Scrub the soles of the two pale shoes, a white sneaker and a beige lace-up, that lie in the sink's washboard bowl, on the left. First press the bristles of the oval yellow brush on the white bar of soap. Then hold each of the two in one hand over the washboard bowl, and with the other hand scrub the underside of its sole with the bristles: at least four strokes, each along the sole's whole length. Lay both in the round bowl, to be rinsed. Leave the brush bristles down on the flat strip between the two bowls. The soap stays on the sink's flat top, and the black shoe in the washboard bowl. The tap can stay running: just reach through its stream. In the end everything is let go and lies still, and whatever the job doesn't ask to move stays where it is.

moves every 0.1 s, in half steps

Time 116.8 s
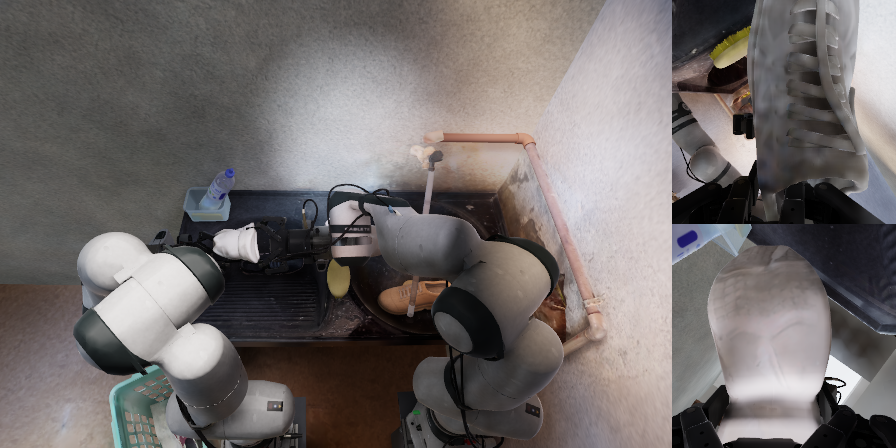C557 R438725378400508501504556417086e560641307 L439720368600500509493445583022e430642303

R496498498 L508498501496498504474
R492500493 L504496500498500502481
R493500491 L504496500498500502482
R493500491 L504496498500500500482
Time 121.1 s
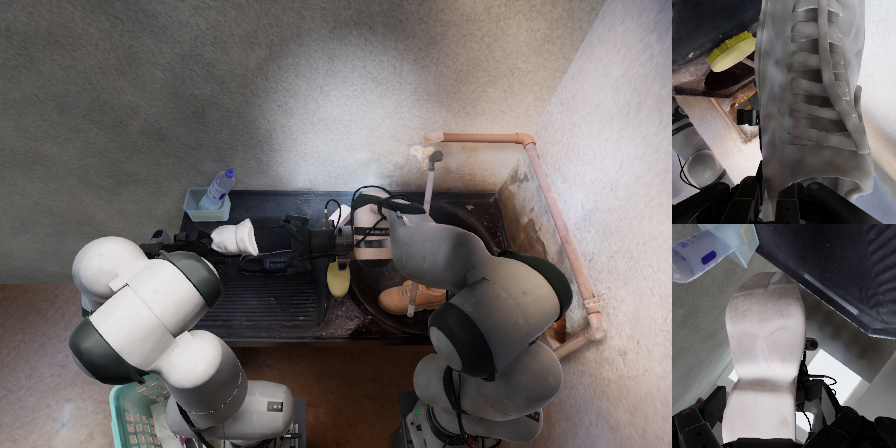C557 R453726378400510501505558419090e559639299 L438718370599502512491445583014e430641300

R573496489510484477500 L513506491496506498490
R569498493510484471500 L513506489502506496490
R563506488512480467500 L513508489506506496490
R561512486515476461500 L513510491514506495490
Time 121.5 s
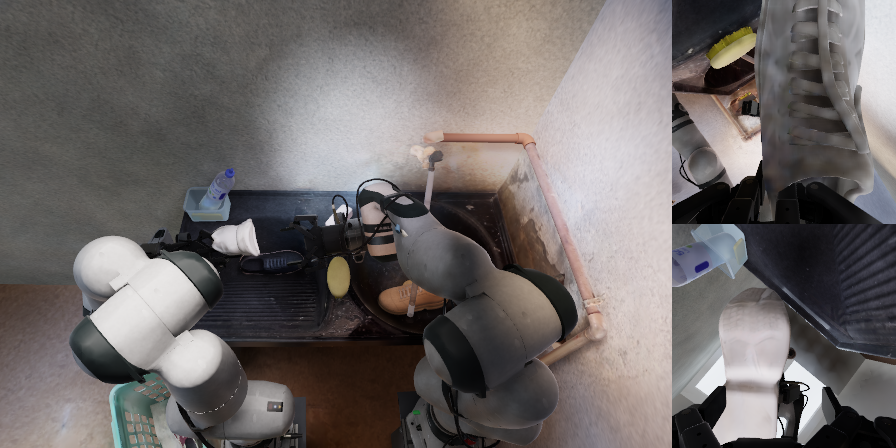C557 R462729377403525494521562424090e557638293 L439718369599501510492444583014e431641301

R561510494517476457500 L511510491520504493490
R558510500519476457500 L511512493529504490490
R556512504519476455500 L508512495533504488490
R556516506519478453500 L508510497535502486490
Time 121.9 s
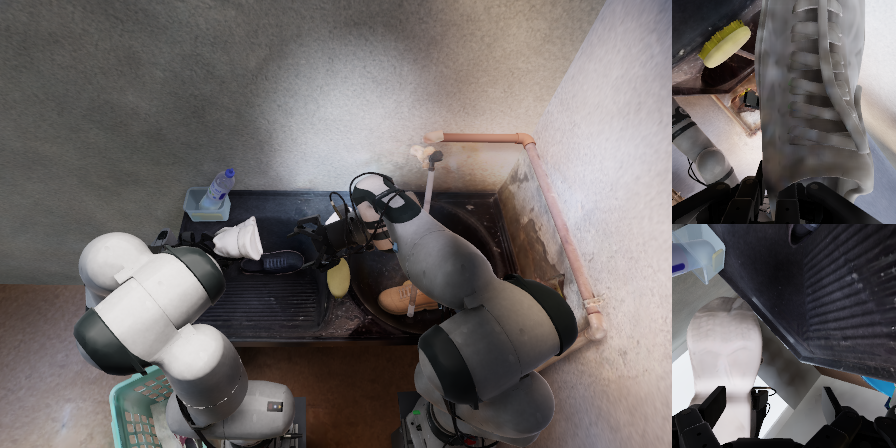C557 R468733376410542485541563434090e555638289 L440718367600497508492437577014e431642303

R556516508519478453500 L504510500537502486490
R556518508521480453500 L502508502537502484490
R554520508521480453500 L500508502537502484490
R554520508521480451500e486502473 L498508504539502487490
